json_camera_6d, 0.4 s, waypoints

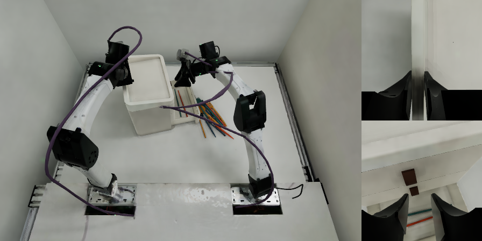R -18 -185 984, -93 19 32, 1 -86 51, 31. L -240 -170 890, -18 -25 95, 97 -21 13, 15. Camera 950, 0 -50 -87
{"right": {"position": [-0.018, -0.185, 0.984], "rotation": [-0.368, -0.479, -0.797, 0.005, -0.858, 0.514], "gripper": 0.031}, "left": {"position": [-0.240, -0.170, 0.890], "rotation": [-0.166, -0.947, -0.276, 0.970, -0.207, 0.125], "gripper": 0.015}}

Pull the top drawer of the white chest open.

{"right": {"position": [-0.046, -0.175, 0.973], "rotation": [-0.342, -0.477, -0.810, -0.039, -0.853, 0.520], "gripper": 0.032}, "left": {"position": [-0.241, -0.167, 0.897], "rotation": [-0.174, -0.951, -0.257, 0.968, -0.213, 0.131], "gripper": 0.000}}
